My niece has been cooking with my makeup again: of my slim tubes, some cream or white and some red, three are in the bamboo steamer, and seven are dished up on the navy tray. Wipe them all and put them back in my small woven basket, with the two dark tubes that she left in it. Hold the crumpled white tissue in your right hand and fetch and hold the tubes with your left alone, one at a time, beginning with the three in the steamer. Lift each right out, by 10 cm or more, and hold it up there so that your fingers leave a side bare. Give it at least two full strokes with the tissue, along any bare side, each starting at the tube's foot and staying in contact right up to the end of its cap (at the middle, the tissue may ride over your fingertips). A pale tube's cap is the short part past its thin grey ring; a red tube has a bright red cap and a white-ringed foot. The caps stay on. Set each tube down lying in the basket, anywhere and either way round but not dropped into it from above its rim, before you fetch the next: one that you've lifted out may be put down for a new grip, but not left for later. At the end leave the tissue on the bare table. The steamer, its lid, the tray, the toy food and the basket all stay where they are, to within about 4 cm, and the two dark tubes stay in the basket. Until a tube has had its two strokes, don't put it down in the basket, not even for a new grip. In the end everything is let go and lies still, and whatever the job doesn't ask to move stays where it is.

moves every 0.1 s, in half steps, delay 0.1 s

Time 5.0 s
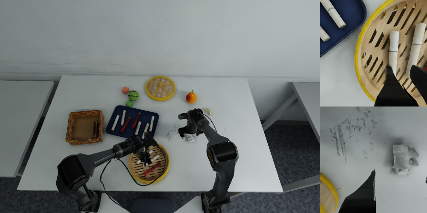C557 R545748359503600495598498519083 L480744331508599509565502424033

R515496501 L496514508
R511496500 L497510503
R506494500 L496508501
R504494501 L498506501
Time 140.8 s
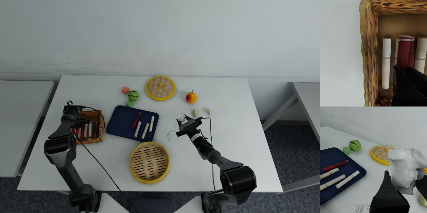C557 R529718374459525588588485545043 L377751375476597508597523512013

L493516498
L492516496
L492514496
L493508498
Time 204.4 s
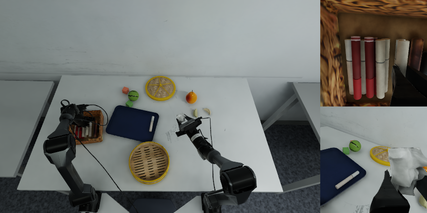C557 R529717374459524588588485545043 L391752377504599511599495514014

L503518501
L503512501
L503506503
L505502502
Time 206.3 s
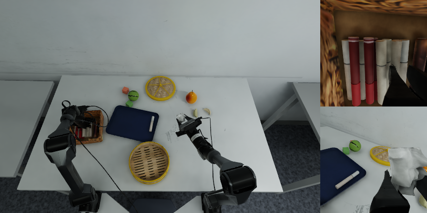C557 R529717374459524588588485545043 L391754377504599512599494514023

L498450494
L509410488501502502500
L515380484
L541402490501506504500
L564436494501506504500
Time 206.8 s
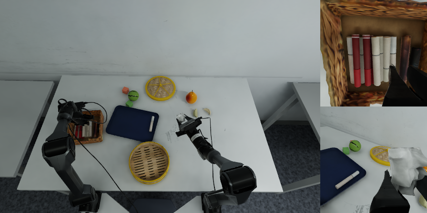C557 R529717374459524588588485545043 L394739376505599513599494513023

L581474501499508503500
L582492505499506503500
L582500503499506504500
L580502503499506504500
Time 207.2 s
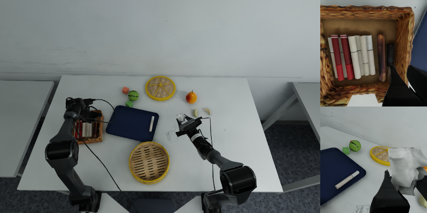C557 R529717374459524588588485545043 L408737377505599512600494508023

L579502506501506504500
L577502509504506505500
L578504510504506505500
L578506510502506506500
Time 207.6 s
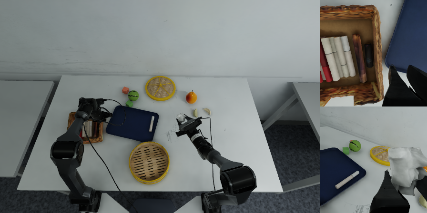C557 R529717374459524588588485545043 L422737378504599513600495503023

L578506510501506504500
L579506514501506504500
L579504514504506505500
L579506514504504505500
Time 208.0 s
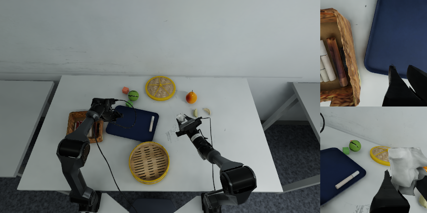C557 R529717374459524588588485545043 L437738380504599513600496499023

L579506514502504506500
L579506514501506504500
L579504512501506504500
L578504510502506506500
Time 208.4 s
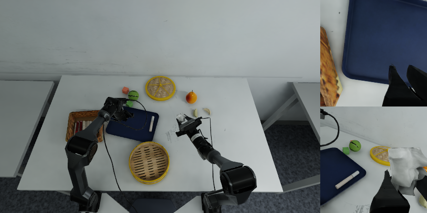C557 R529717374459524588588485545043 L451739382504599515600497495023

L577506509502506506500
L579506508502506506500
L579506508500506506500
L577506509500506506500
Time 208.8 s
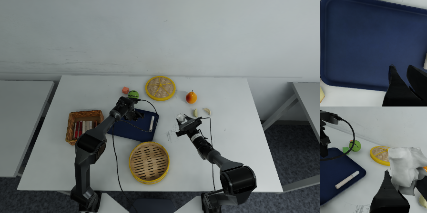C557 R529717374459524588588485545043 L465740384503599516599498490023

L575510509500506506500
L575514509502504506500
L566526506501504504500
L553530505501504504500
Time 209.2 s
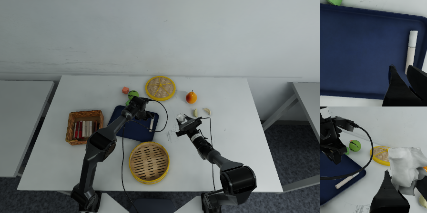C557 R529717374459524588588485545043 L479743386503599516599499486023

L540530505
L523518505
L514516504
L510516503
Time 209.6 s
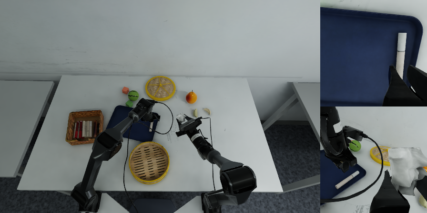C557 R529717374459524588588485545043 L484748386503599515599500485023

L510518503501500504500
L512516504
L513514506
L511512507
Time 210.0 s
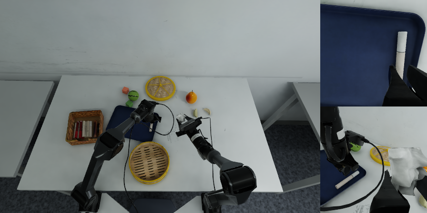C557 R529717374459524588588485545043 L486751385502599514599501484023

L511510507
L511510507505500502500
L509506507505500502500
L505502507
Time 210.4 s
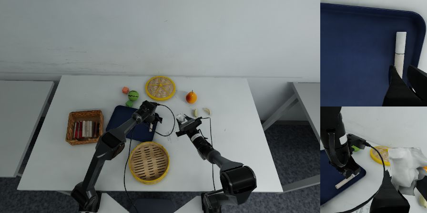C557 R529717374459524588588485545043 L487754385501599514599501484023

L503498508
L503496508
L502496506
L502496506
L501496504
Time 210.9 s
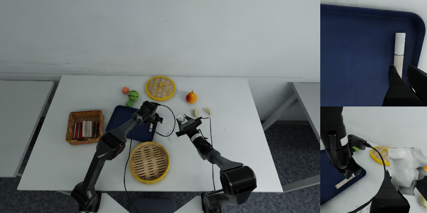C557 R529717374459524588588485545043 L487754386501599515599502484023

L501498504
hold
hold
hold
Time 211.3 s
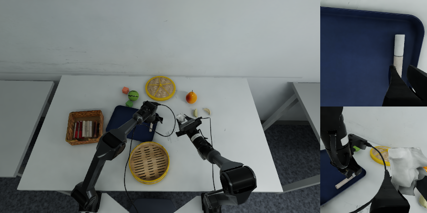C557 R529717374459524588588485545043 L487753386500599516599502484023

hold
L501504504500500500507
L503510508500500500507
L502510506
L501510504
L502512506
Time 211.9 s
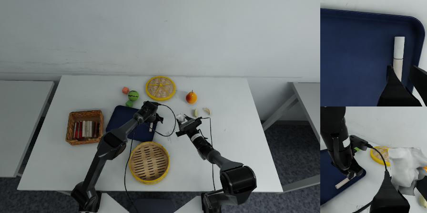C557 R529717374459524588588485545043 L488755387500599516599502484030

L502508506
L500510506
L500512506
L499510504
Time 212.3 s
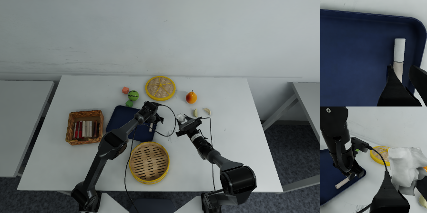C557 R529717374459524588588485545043 L488757388500599516599502484030

L497512503
L497514503
L496512501
L494510500
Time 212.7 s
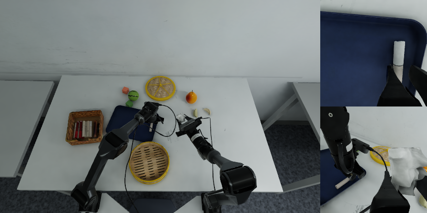C557 R529717374459524588588485545043 L489758389501599517599502484030

L493508498
L493508498
L493506498
L493506498
L493504498
L493504498
L497502499
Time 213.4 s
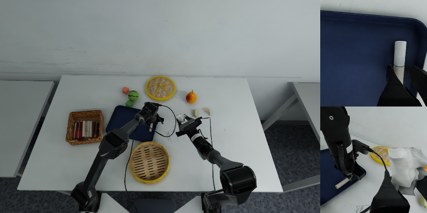C557 R529717374459524588588485545043 L489759388501599516599502484030

hold
hold
hold
R488504491499498503500 L500498500500500500470
R475506483499494503500 L498498501500500500470
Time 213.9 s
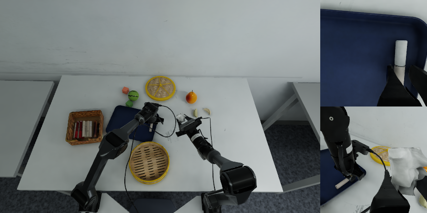C557 R529718374459525588588485545042 L489759388501599516599502484014

R456510471499490503500 L499482496500500500486
R442510463501488502500 L497466492500500500487
R442506463501488504500 L498440488501500496487
R449504469501488504500 L498414484501500491490
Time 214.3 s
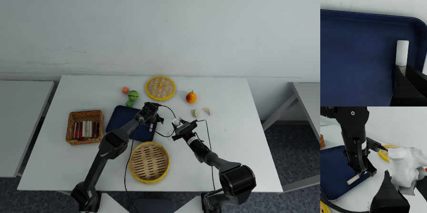C557 R520720368453526584584486552042 L488756388501599516599502484014

R456504473501490504500 L500406481502502489490
R456506473501490504500 L495406474500502487490
R454510472501492502500 L489410468499502485490
R457512475501492502500 L485416465497500484490
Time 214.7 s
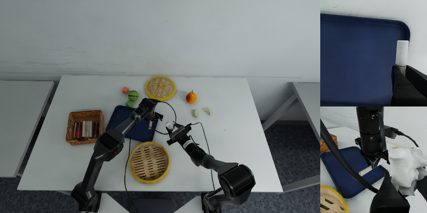C557 R512720362446525581581487558042 L488742385506598518599497484014

R455516474498492501500 L478422457498500484490
R451518471499490503500 L472428451498502484490
R457516475498492501500 L474442456499502485490
R454518472499490503500 L472446457501502485490
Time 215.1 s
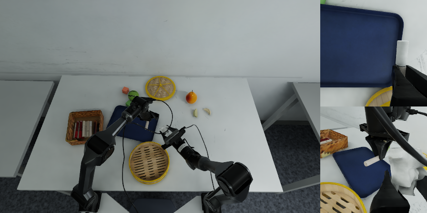C557 R504722357441525577577487562042 L483731378513598517598490484014

R446518466499488503500 L466448453502502482490
R460514476501492502500 L476460464502500487490
R457516475500492500500 L475456464504500486490
R451516471498490501500 L470454458503502484490
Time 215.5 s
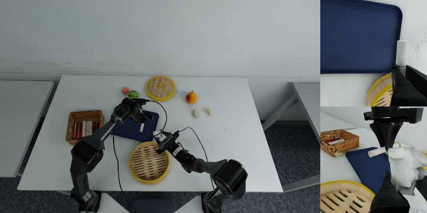C557 R497724352436525573573488567042 L477725371518597517597484484014

R460514476498492501500 L476462464502502487490
R456510477501492502500 L476456462501502485490
R446510475501490504500 L472452457503502484490
R455506480501492504500 L478458463502500487490
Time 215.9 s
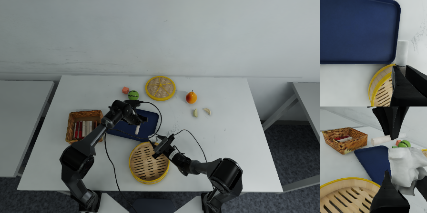C557 R489727346432526569568489572042 L471718365524596516596478483014

R450506486501492504500 L478452461504502486490
R445508488501492504500 L473448454501502485490
R450506490501492502500 L476454456499502485490
R446506498501492502500 L487468471499502490490
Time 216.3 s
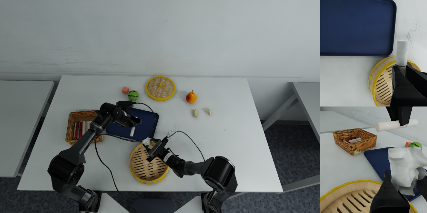C557 R481728343428525564564490576042 L466711359531593518595472483014

R444504505501492502500 L498484484498502494490
R444508505499492503500 L503494490
R453504504498492501500 L504496492
R460500501498492501500 L504494492
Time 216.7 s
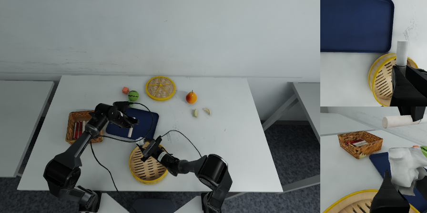C557 R474728344425524562562490578042 L465710358532593518594471483014

R466498501497492499500 L504494492
R471500502497494499500 L504494492
R473502501497494499500 L502496495
R475502502
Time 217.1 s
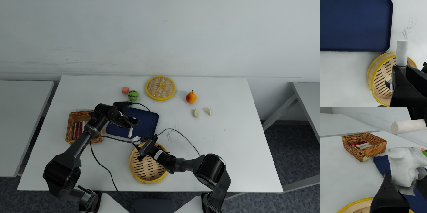C557 R469727344423524560559490580042 L466709357533593517594470483014

R477500502498494501500
R477500500498494501500
R481502500
R487504500
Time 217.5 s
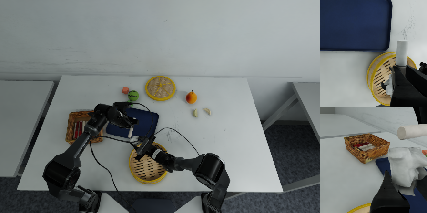C557 R467726344422524558557490581042 L466709357533593517594470483014

R492506501
R494506502
R494506502
R494506502
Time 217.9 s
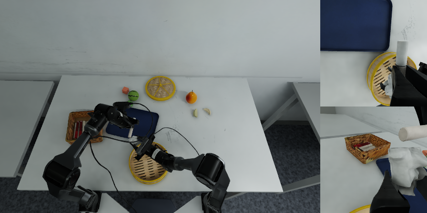C557 R466726344422524557557491582042 L466709357533593517594470483014

R494506502
R496502501
hold
hold
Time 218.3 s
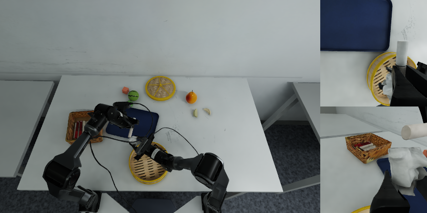C557 R466727344422524557557491582042 L466709357533593517594470483014

hold
R492476496
R487450492
R489456493
R497470497
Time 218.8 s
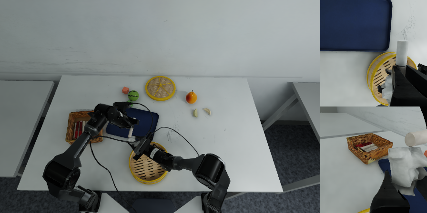C557 R464724343421526556556491583042 L466709357533593517594470482014

R502480512
R504480524
R507478544
R511476560
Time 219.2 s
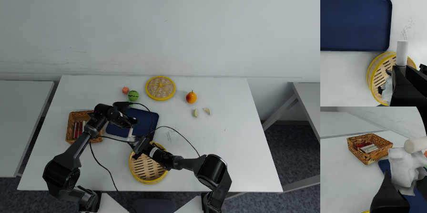C557 R464724346422527556556491583042 L466709357533593517594470482014

R511476573502502506500
R512476576502500506500
R511476579502500506500
R511476579502500506500
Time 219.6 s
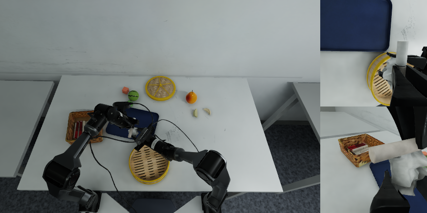C557 R466723358422528556556491583042 L466709357533593518594470482014

R511476579502500506500
R514476580502502506500
R517502560502502506500
R522528537502502506500
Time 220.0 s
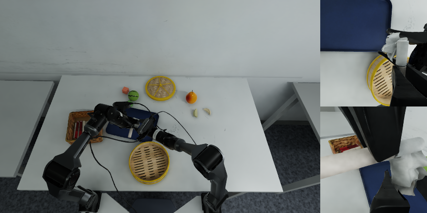C557 R468723369422527556556492583042 L466709357533593518594470482014

R517540507502500506500
R513542483
R502528453
R495512432
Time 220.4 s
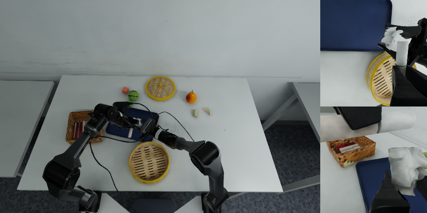C557 R470730368421526555556493583042 L466709357533593518594470482014

R492500435
R493488432505502502500
R492484429506504504500
R497486437504504505500
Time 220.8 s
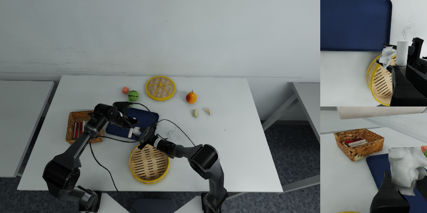C557 R468732356421527555555493583042 L466709357533593518594470482014

R492476435504504505500
R488464432503502503500
R494466453503504503500
R492452473
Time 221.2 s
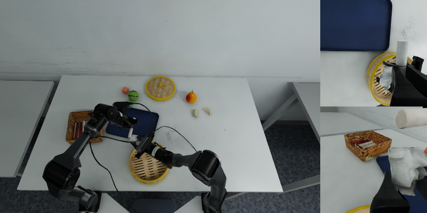C557 R464728345420525555555493583042 L466709357533593518594470482014

R493440487
R496454495
R499470498
R504482511
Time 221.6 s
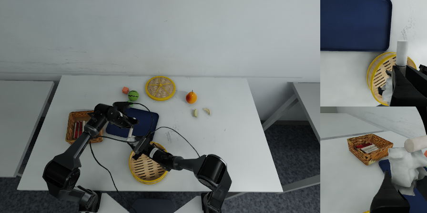C557 R464724343422527556556493582042 L466709357533593517594470482014

R504480522
R507478542
R511478560
R511476573504500505500
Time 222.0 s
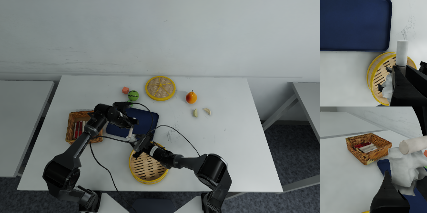C557 R465723348422528556556492583042 L466709357533593517594470482014

R510476577504500505500
R511476579504500505500
R511476579504500505500
R513476578502502506500
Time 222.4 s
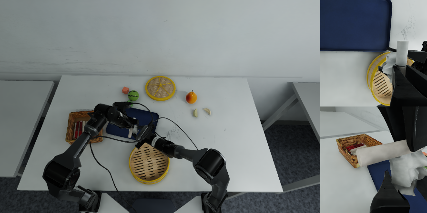C557 R466723360421528555555491583042 L466709357533593518594470483014

R514474580502502506500
R521498560503502508500
R529526539502502506500
R550526516504508505500 L486506503500498500490
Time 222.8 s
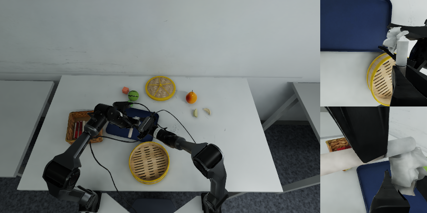C557 R469724371422526556556492582042 L466709357533593518594470483014

R570518499503514501500 L471510508499496503490
R585508493504518499500 L449516518499494503490
R592490495506522500500 L436518523501492504490
R592478501507524502500 L428524524501492504490
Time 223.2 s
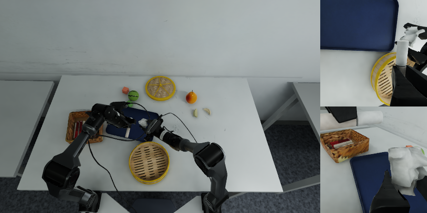C557 R481729370427528562562492578042 L459712359531594517595471487014

R592474503507524502500 L428524524501492504490
R594472507507524502500 L427520528503492503490
R594472509507524502500 L428518530503492503490
R594470509506524500500 L426522531501492504490
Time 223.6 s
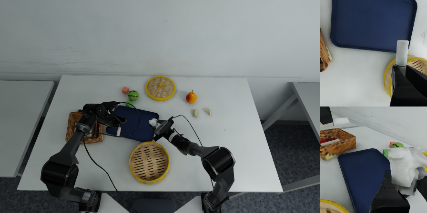C557 R495726371435527571571490569042 L446716362527595517596474492014

R594470509506524500500 L426524531502492506490
R594472509506524500500 L425524529502492506490
R594476507506524498500 L425524529502490506490
R596476506504524499500 L423524529502490506490
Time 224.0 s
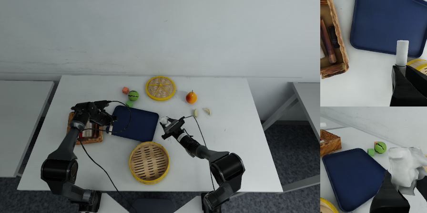C557 R510722372444525579579488560042 L434720365524596517597476498014

R596478506503524497500 L423526529502492506490
R595480504503524497500 L422526530502492506490
R592482503503524497500 L420524531503492508490
R561488499501516497500 L420520533505492507490
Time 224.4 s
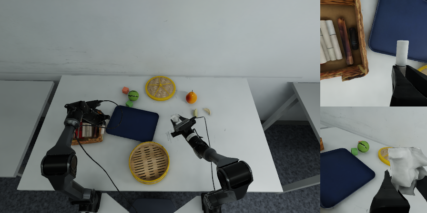C557 R525718374456525586587486548042 L421726368522596515597478504014

R533492497501508497500 L419518535505492509490
R513496495 L417518536505492509490
R507498495 L415518537505492509490
R506498494 L418524533506492511490
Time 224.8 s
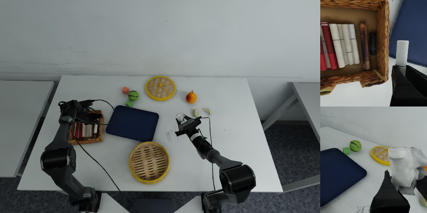C557 R528718375459525588588486545042 L409731372519597516597480510014

R506498494 L420530533504492511490
R505498496 L432544530503494509490
R504498499 L442554529503494509490
L462558524505498507490
